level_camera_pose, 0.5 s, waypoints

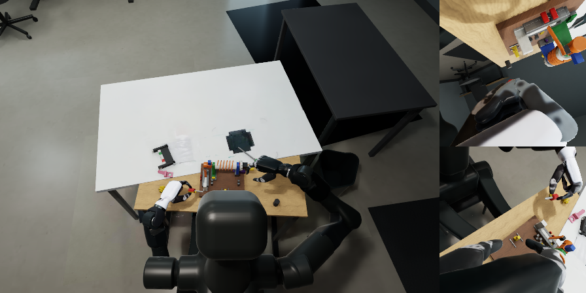R 138 1011 472, -60 75 -28, -71 -33 62, 30, tips -22 104 164, -24 155 181, -27 98 112, -47 103 114, -64 103 107. L -136 1149 464, 92 38 7, 8 -38 92, 19, tips 47 112 157, 49 156 161, 42 111 103, 62 113 95, 77 117 89. Camera 1272, 0 85 52, 100 0 0
R534753368440575472429467562030t500500500i500500500m500500500r500500500l500500500 L466787366592538507508462592019t500500500i500500500m500500500r500500500l500500500

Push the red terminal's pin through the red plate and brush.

R502745377459580456409467524035t500501500i500499500 L481772370595507469531451582000
